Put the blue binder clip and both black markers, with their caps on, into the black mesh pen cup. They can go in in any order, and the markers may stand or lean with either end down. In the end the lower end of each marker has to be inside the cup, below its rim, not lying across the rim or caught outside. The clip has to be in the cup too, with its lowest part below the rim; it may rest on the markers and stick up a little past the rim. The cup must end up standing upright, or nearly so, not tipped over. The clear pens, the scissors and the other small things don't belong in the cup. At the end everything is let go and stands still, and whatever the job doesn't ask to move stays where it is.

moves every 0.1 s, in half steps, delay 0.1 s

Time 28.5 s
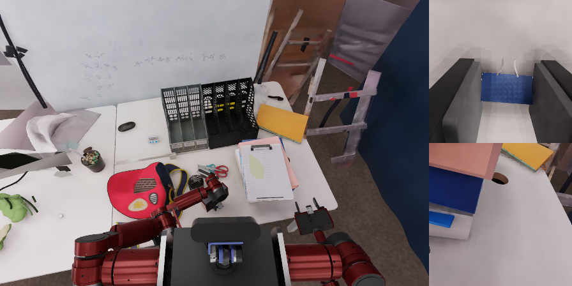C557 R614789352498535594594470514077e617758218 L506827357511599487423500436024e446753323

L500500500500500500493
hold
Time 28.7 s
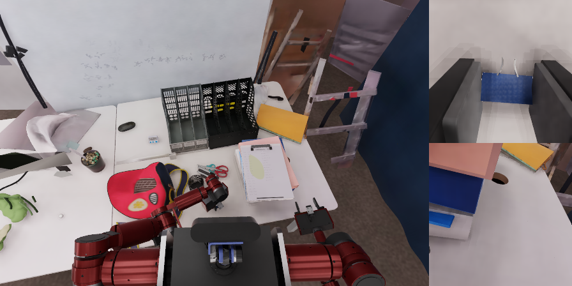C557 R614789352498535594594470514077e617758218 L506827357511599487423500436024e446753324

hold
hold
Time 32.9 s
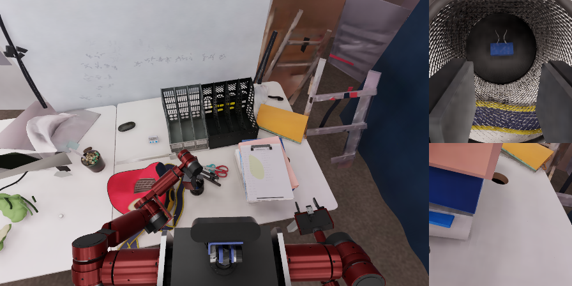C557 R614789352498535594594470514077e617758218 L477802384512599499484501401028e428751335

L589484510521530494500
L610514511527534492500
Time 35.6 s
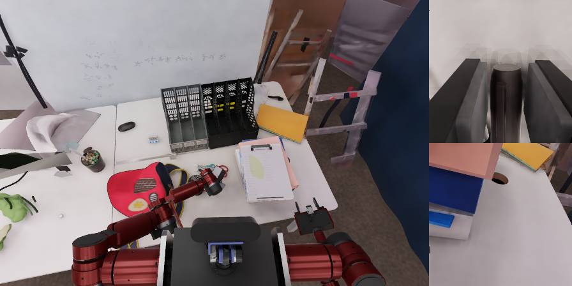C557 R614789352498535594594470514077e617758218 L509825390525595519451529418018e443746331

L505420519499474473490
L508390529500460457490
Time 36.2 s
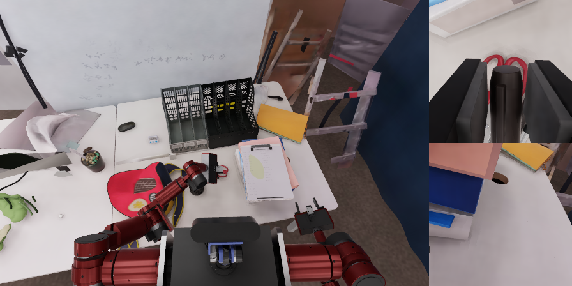C557 R614789352498535594594470514077e617758218 L509791399554577535506537407018e430760326

L445420514494446444490
L436438506494448444490
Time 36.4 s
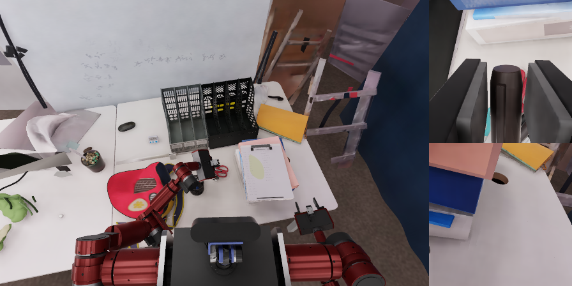C557 R614789352498535594594470514077e617758218 L504779402561564546534532411018e428767320

L427466494496450445490e494566398
L421486483495450448490e499560382
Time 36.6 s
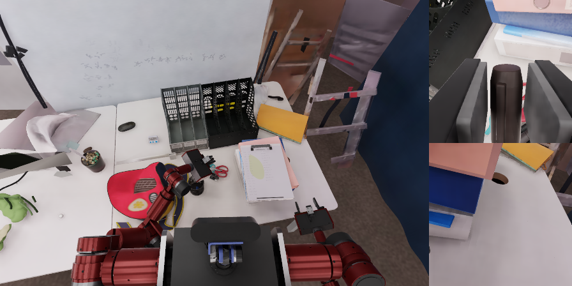C557 R614789352498535594594470514077e617758218 L497772403563551558557520420018e428774310

L437504481493464462490
L458508482496478472490
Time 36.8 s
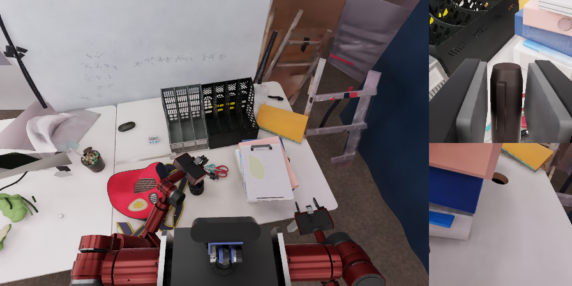C557 R614789352498535594594470514077e617758218 L488771401560540569573508432018e428779299

L480504490497488487490
L496506495
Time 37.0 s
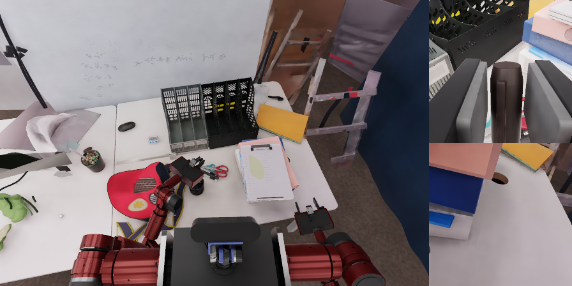C557 R614789352498535594594470514077e617758218 L485771400559536572578501437018e429781293

hold
hold
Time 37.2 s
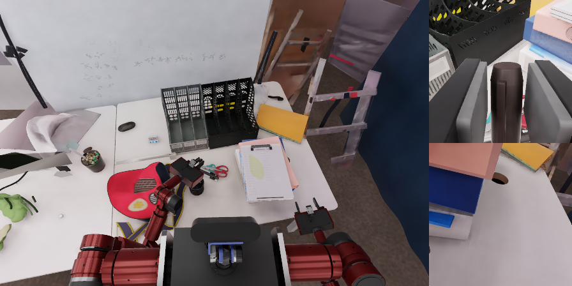C557 R614789352498535594594470514077e617758218 L484771400558536573578500437018e429781291

hold
L496518495
L493538491
L489556486
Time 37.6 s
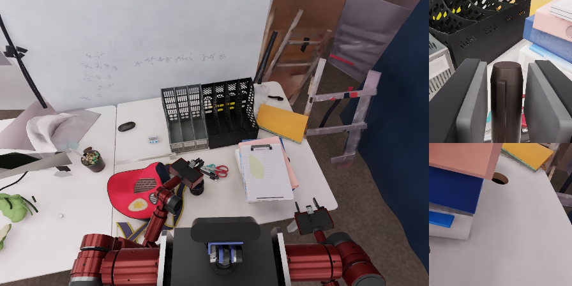C557 R614789352498535594594470514077e617758218 L484774399558536573578500437018e428782290

L487564483
L487566483e461516467
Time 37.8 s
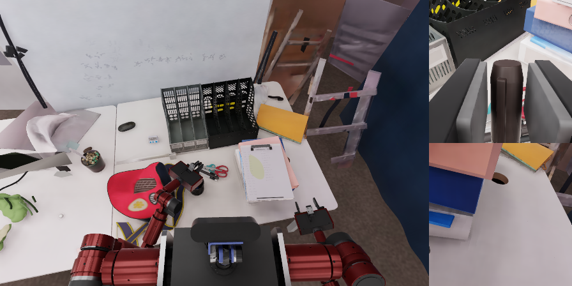C557 R614789352498535594594470514077e617758218 L483779398559536573578500437018e426784287

L485566484e460514471
L489558486
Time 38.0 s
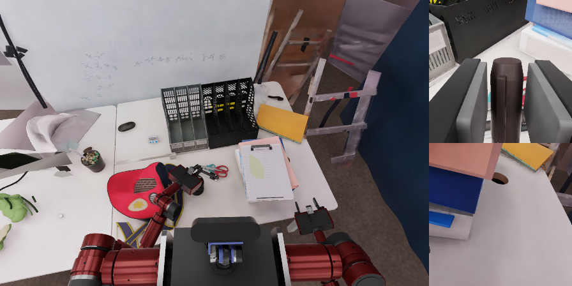C557 R614789352498535594594470514077e617758218 L481786396558536573578500438018e422785283

L490546487
L493534491
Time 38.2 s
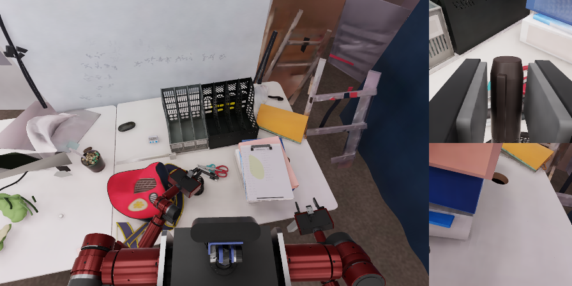C557 R614789352498535594594470514077e617758218 L480792395558536573578500437018e420786281

L494530492
L496518495501500502514
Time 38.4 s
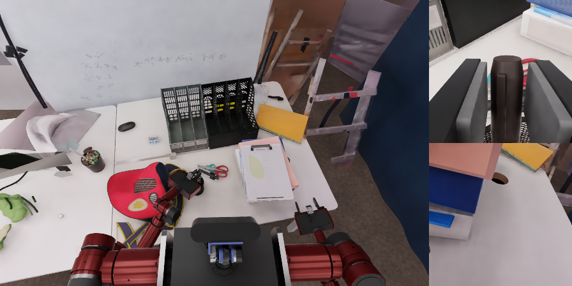C557 R614789352498535594594470514077e617758218 L480796393558536573578500437018e418786279

L499506498501500502508
hold
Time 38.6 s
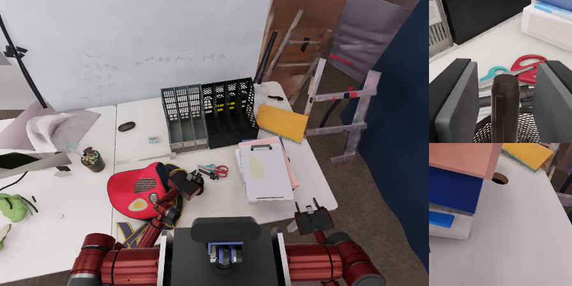C557 R614789352498535594594470514077e617758218 L479796393558536573578500438027e418786278

hold
hold
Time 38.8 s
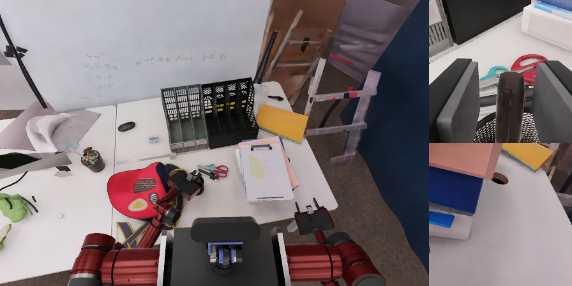C557 R614789352498535594594470514077e617758218 L479796393558536573578500438026e418786278

hold
L500478500
L501456502500502503500
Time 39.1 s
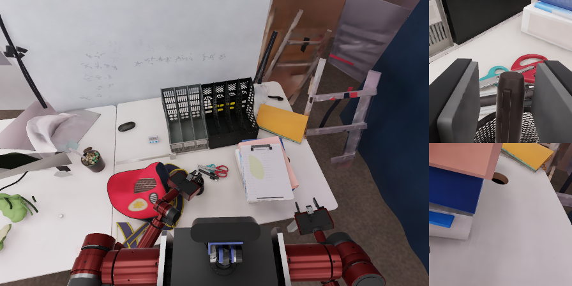C557 R614789352498535594594470514077e617758218 L479796393558536573578501437026e418786279

L526470505500522523500
L549494508501540544500
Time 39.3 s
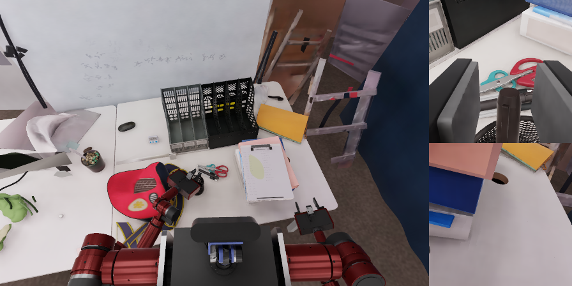C557 R614789352498535594594470514077e617758218 L481792393559540570575503434026e418786283

L554508514505548552500
L557520514504550555500
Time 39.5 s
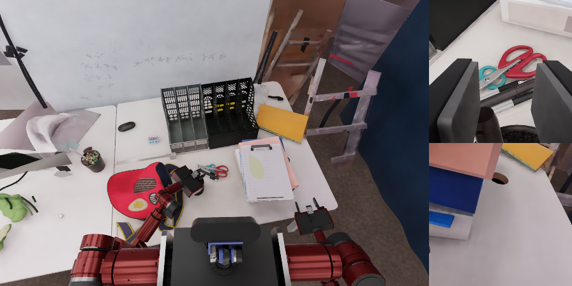C557 R614789352498535594594470514077e617758218 L487793393562551559561516422026e414783296

L553526517504548555500
L556526517504548555500
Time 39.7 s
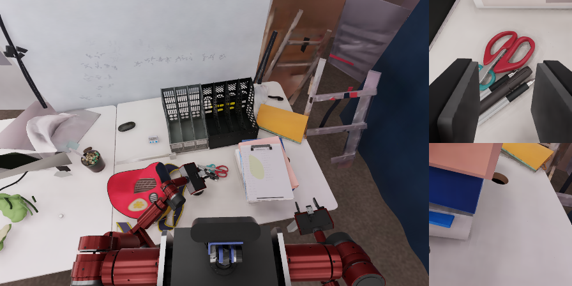C557 R614789352498535594594470514077e617758218 L493797394560564547540527412026e413777310

L555532516505548552500
L554534514504546550500
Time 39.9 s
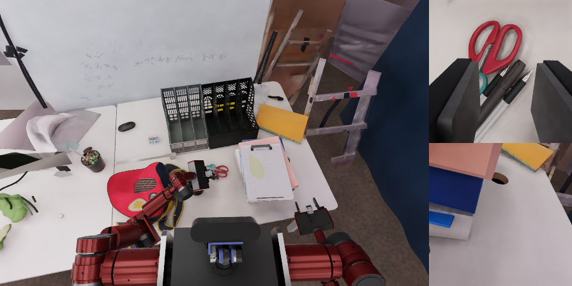C557 R614789352498535594594470514077e617758218 L499802395554576537516534407026e416769322

L545552513503538543500
L540564512503530533500
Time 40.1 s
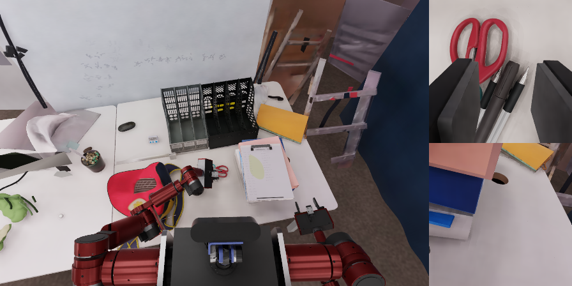C557 R614789352498535594594470514077e617758218 L504808396544585529493536407026e423759330

L524558504502518522500e569456505
L517540502500510510500e551476494
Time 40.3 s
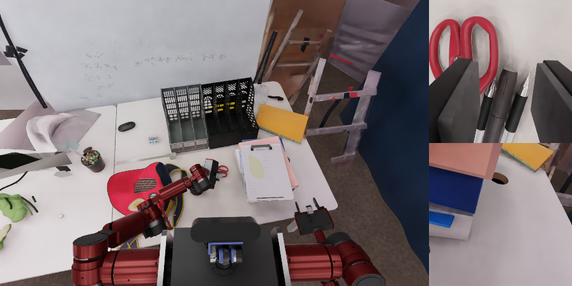C557 R614789352498535594594470514077e617758218 L507815397537589526480535408026e431753332

L510524497498504504500
L504502499
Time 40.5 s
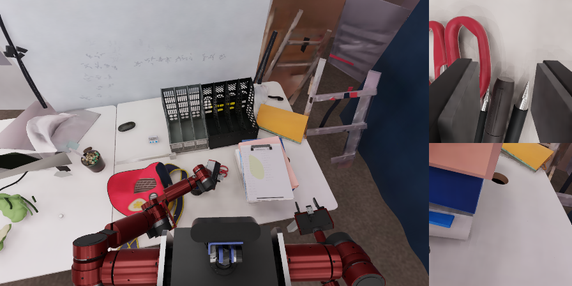C557 R614789352498535594594470514077e617758218 L508819397535590525476534409026e435751332

hold
hold
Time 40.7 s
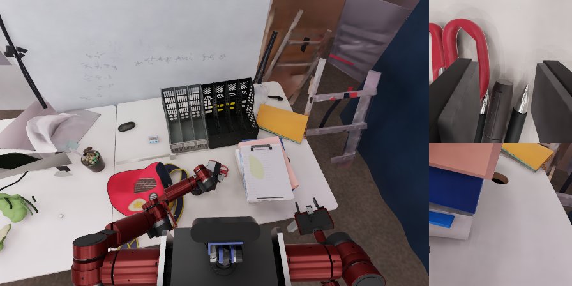C557 R614789352498535594594470514077e617758218 L509819397535590525476534409026e436750332

hold
L516512501500498500500
L528524501500494500500
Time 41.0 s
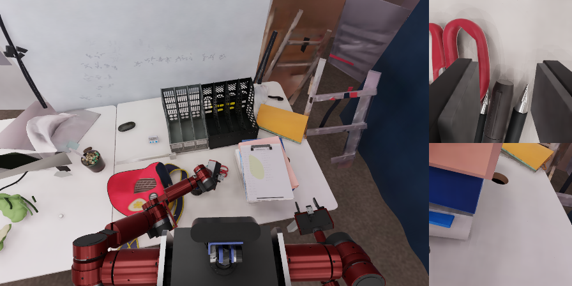C557 R614789352498535594594470514077e617758218 L509820397535590525477534409026e437750332

L523522500
L514518502
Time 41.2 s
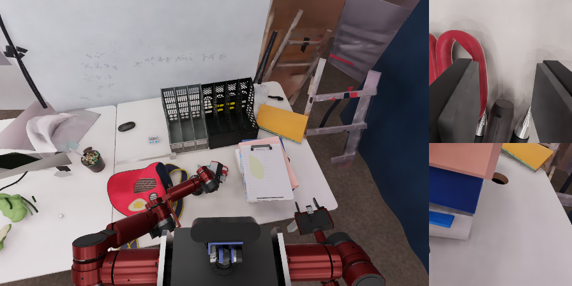C557 R614789352498535594594470514077e617758218 L513824397534590526479534408026e442746332

L505512504
L501506504
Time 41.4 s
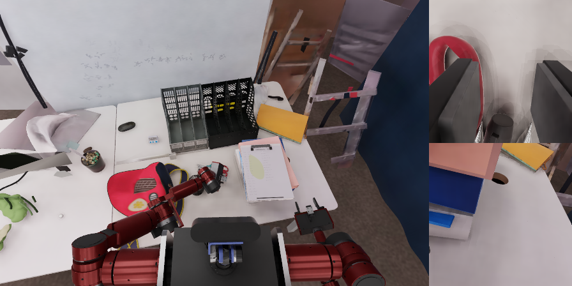C557 R614789352498535594594470514077e617758218 L513825398534590526479534408026e444744332

L495502504
L491498505
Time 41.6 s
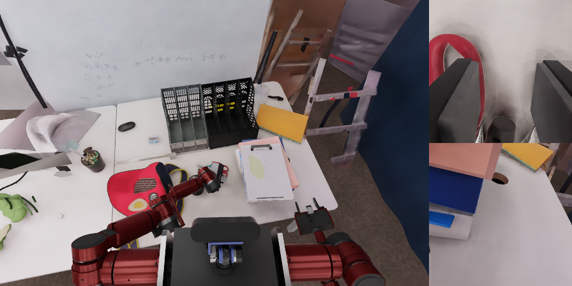C557 R614789352498535594594470514077e617758218 L513825398534590526479534408026e445742332

L486504505
L486502505
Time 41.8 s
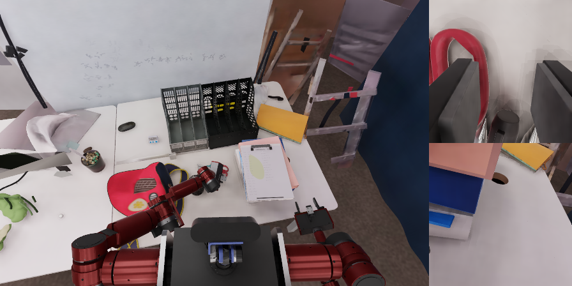C557 R614789352498535594594470514077e617758218 L512825399534590526479534408026e444743332

L488502504
L489502506
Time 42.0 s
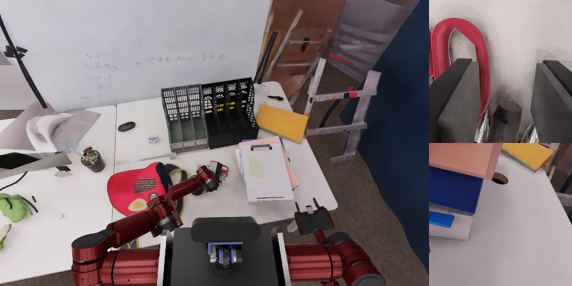C557 R614789352498535594594470514077e617758218 L511825399534590526479534408026e442744332

L492500503
hold
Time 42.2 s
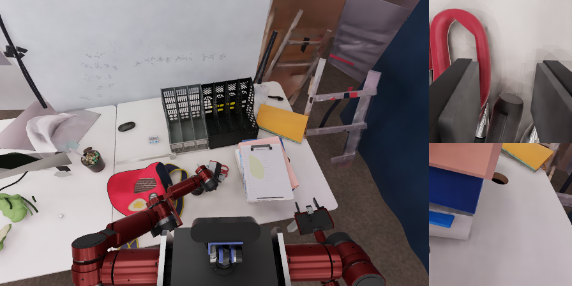C557 R614789352498535594594470514077e617758218 L510825400534590526479534408026e442744332

L498502501500500500485
L498502501500500500485
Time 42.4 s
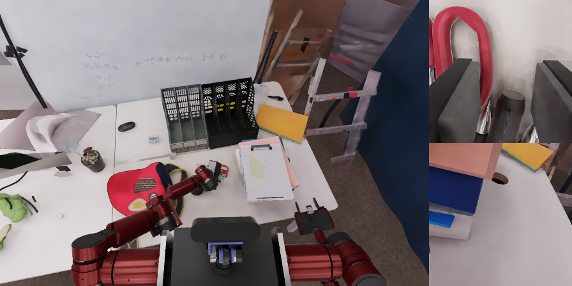C557 R614789352498535594594470514077e617758218 L509825400534590526479534408022e441745333

L500500500500500500493
L500500500500500500493
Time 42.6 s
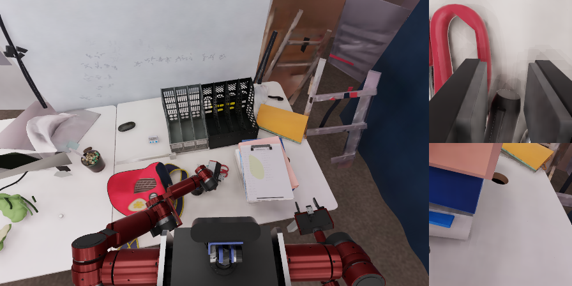C557 R614789352498535594594470514077e617758218 L509825400534590526479534408018e441744333

L500500500500500500493
hold
L500478503499496496490
L502454506499494493490
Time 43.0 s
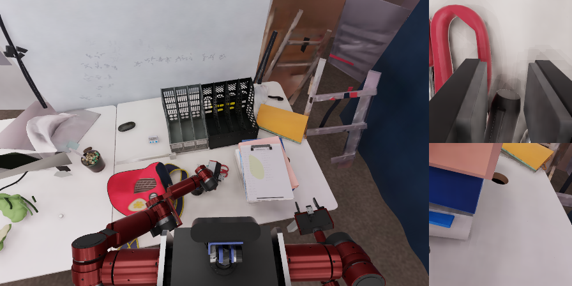C557 R614789352498535594594470514077e617758218 L510824400535590526479534408018e441745333

L503422513498484478490
L503392520497474467490
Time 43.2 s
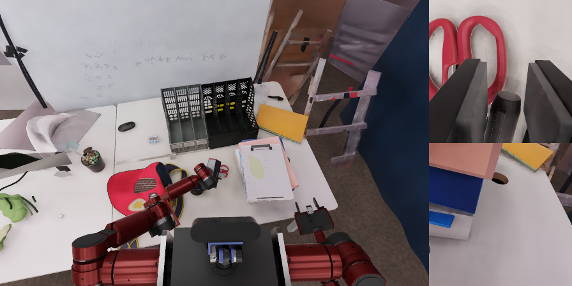C557 R614789352498535594594470514077e617758218 L510817401538588527485535407018e437748333

L494384525498468461490
L492378526497464457490
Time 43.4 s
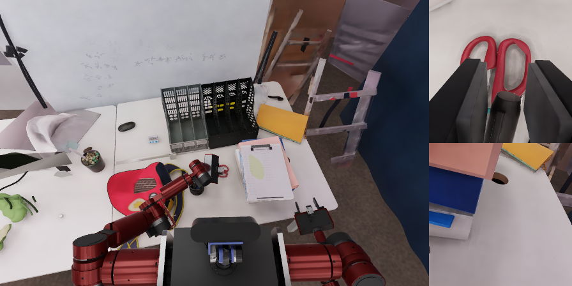C557 R614789352498535594594470514077e617758218 L510804403547583531500534406018e432753332

L483380523496464455490
L479380522497466457490
